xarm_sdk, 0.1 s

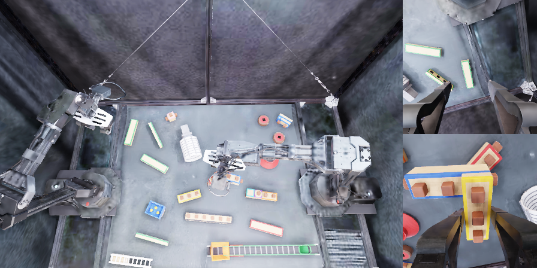R 83 -49 109, 3 2 -100, 24 97 2, 31. L 189 402 235, 0 0 -100, 34 94 0, 56. Camera -188 18 1056, 40 2 -92, 0 -100 -2
right.set_servo_cartesian([83.3, -49.4, 109.5, 178.7, 1.5, 166.0])
right.set_gripper_position(437)
left.set_servo_cartesian([189.0, 401.7, 235.4, 179.8, 0.1, 160.2])
left.set_gripper_position(802)

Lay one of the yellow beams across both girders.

right.set_servo_cartesian([66.3, -45.2, 105.5, 179.2, 1.5, 177.5])
right.set_gripper_position(0)
left.set_gripper_position(806)
